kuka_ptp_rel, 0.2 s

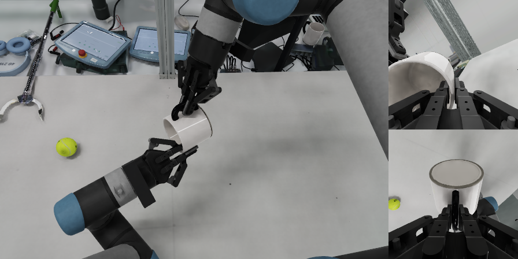R joints -173 -67 58 -57 -68 65, 520 -38 382, -42 33 -85, -84 -50 22, 11. L joints -227 -63 130 -247 -102 33, 461 -42 292, 52 -86 -1, -72 -42 -55, 7. Camera 192 -18 827, 51 -6 -86, -5 -100 4

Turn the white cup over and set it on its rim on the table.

R: PTP_REL {A1 1.65, A2 -0.58, A3 -0.20, A4 -1.93, A5 -3.42, A6 3.15}
R: GRIP(0.2)
L: PTP_REL {A1 -0.19, A2 3.58, A3 -2.16, A4 -5.83, A5 0.29, A6 -0.70}
L: GRIP(0.1)
